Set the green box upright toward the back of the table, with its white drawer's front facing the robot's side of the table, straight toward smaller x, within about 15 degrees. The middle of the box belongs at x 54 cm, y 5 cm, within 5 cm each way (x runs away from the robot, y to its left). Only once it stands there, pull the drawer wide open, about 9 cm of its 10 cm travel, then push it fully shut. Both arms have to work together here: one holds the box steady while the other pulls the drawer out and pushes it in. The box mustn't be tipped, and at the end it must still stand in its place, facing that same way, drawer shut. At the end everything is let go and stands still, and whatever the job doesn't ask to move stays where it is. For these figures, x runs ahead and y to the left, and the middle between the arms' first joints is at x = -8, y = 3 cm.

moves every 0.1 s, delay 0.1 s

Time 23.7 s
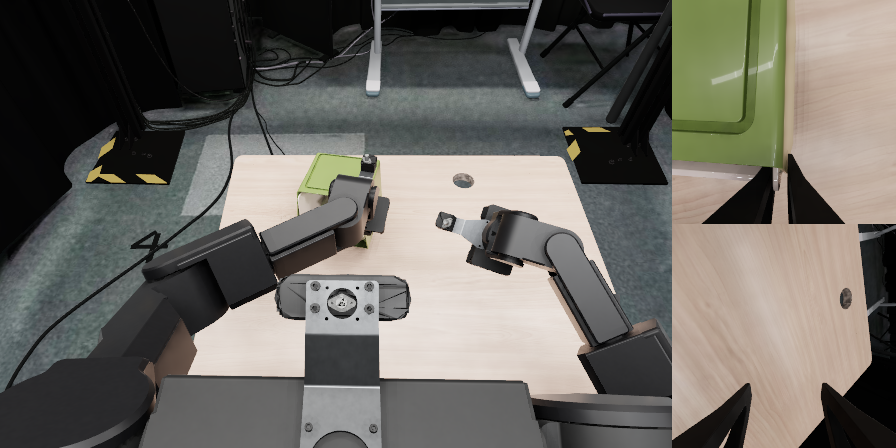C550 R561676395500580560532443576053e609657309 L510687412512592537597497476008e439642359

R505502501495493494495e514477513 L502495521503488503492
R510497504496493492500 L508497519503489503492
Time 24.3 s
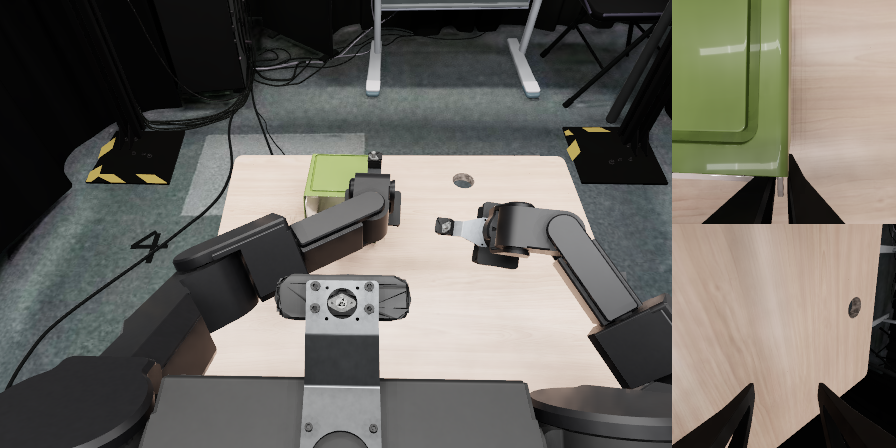C550 R561677395500584553515447584048e612650315 L513689417504592539600499491008e449641360

R507498504497495496500e510479511 L500500510502496501492
R507499503497497496500e510480508 L499498509502497501492
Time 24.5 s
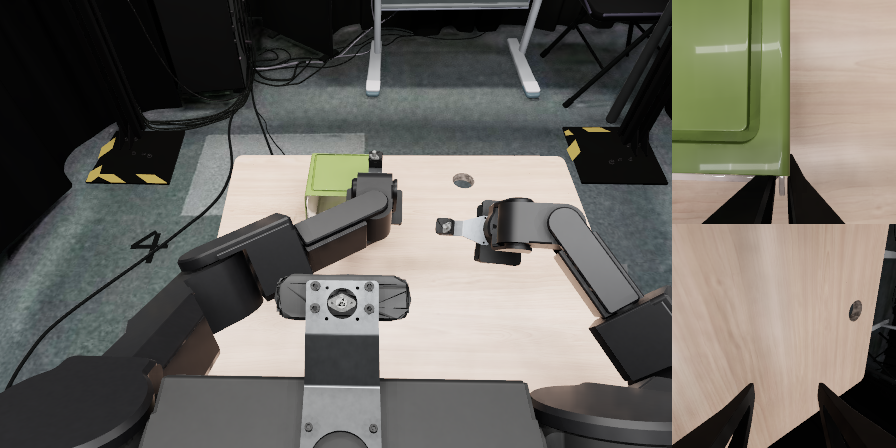C550 R561677396500586552510449585048e613648316 L513690418503592540600499494008e450641360

R510498502498497495494 L498499507
R506499502497496496494 L498501507
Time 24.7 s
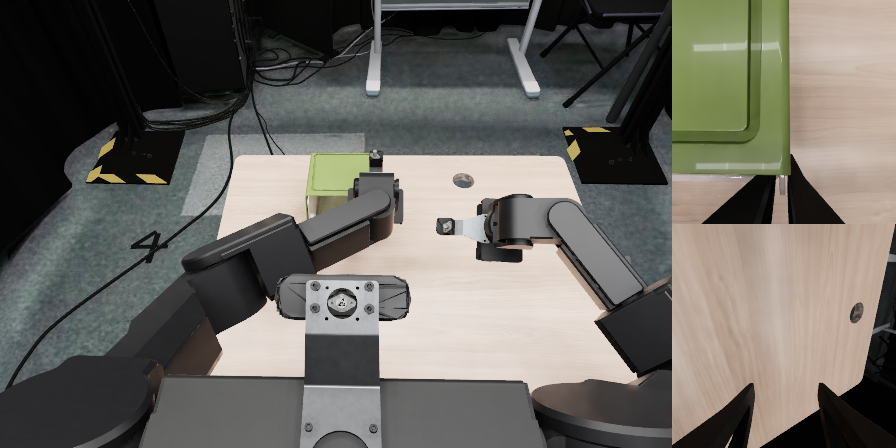C550 R562676396501586550506450586046e615644318 L513690418503592540600499495008e451641360

R505500501498498498500 L497501506
R506498503 L497500504
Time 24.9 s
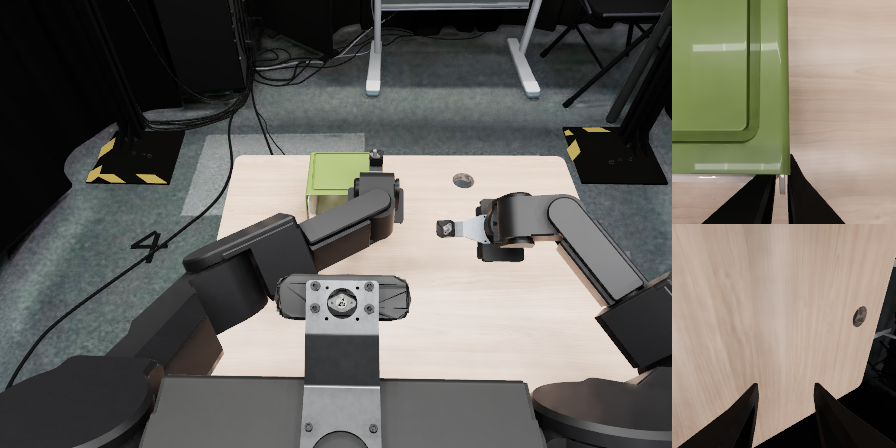C550 R562677396500587549502451587042e615643319 L514690419503591541600499495008e452641360

R506500502 L497500503
R507500501 L497500503
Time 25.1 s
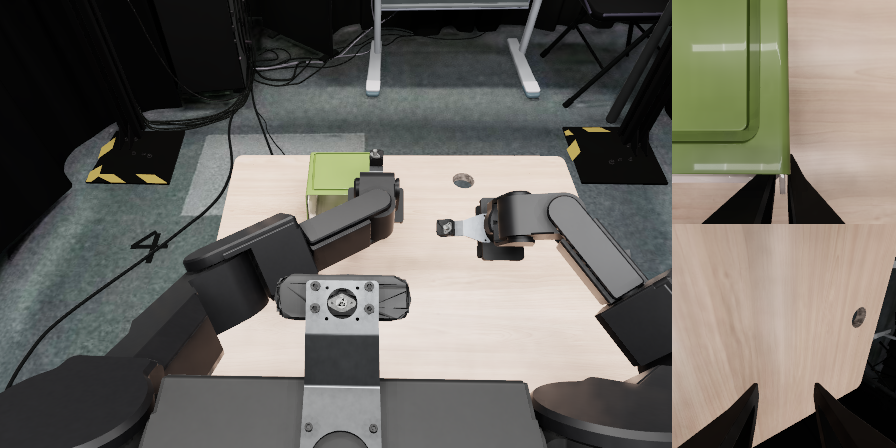C550 R562677396500587548502452587042e615643319 L514690419503591541600499495008e452641360

R506500501e504493501 L497500503
R505499501e504494501 L497500503
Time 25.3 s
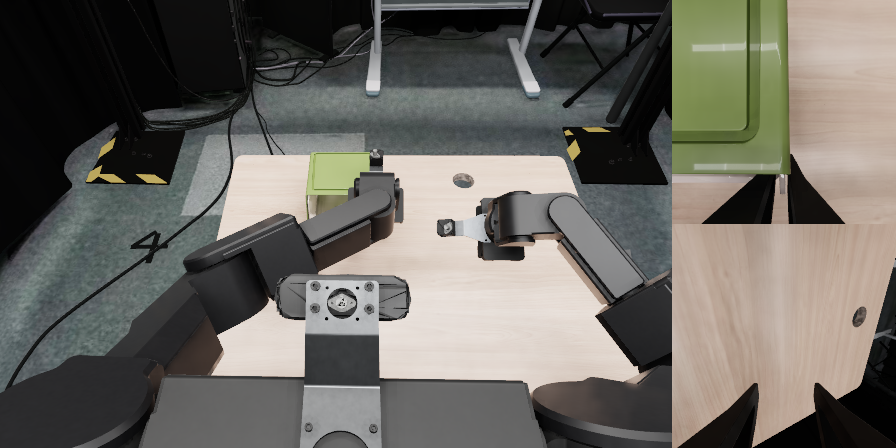C550 R563677396500588548503452588042e615643319 L514690419503591541600499495008e452641360

R503499501 L497500503
L497500503
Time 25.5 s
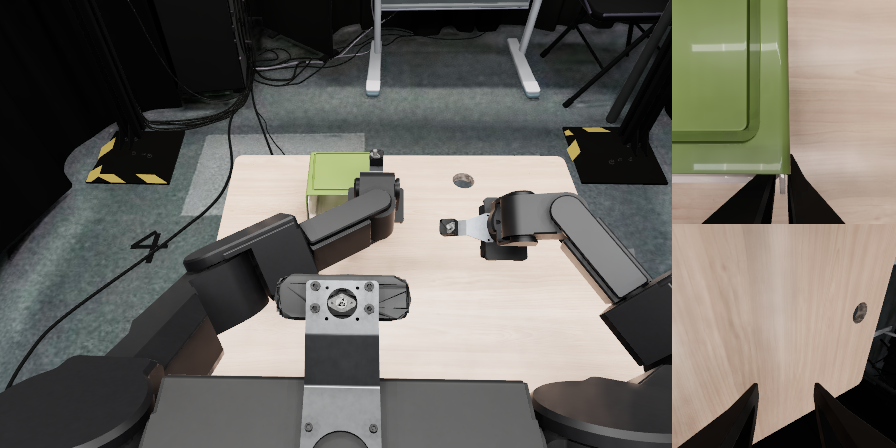C550 R564677396501588548503452587042e616642319 L514690419503591541600499495008e452641360

L497500503
L497500502500499501530
L497500502500499501530
